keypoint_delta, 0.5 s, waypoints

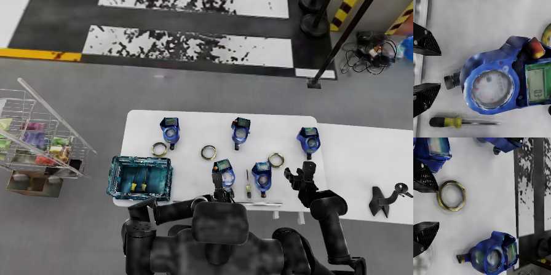R 467 1269 366, 4 75 66, 100 0 -7, 43. L 126 1370 260, 19 93 30, 96 -24 12, 42. Camera 1450, 2 92 40, 100 -2 0

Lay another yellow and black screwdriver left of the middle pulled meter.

R500500500495500500504500500 L335403527507507471496505485
